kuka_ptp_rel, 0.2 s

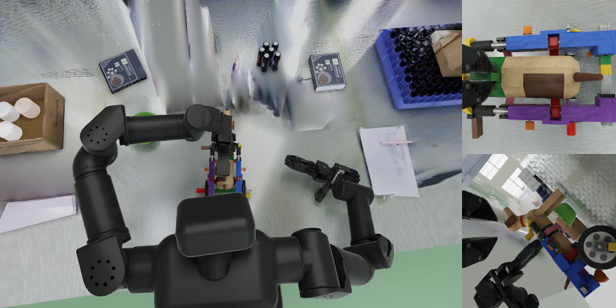R joints -169 -138 178 -76 122 -20 -83, 339 -270 138, 35 93 11, -69 18 70, 22. L joints -97 19 -108 -100 -8 -12 -72, 372 -28 168, 2 0 -100, 7 100 0, 10. Camera 43 -41 1224, 30 -1 -96, -4 -100 -1

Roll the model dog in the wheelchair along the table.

R: GRIP(22.6)
L: PTP_REL {A1 0.43, A2 -0.62, A3 0.36, A4 4.26, A5 0.44, A6 -2.00, A7 -0.08}
L: GRIP(0.0)
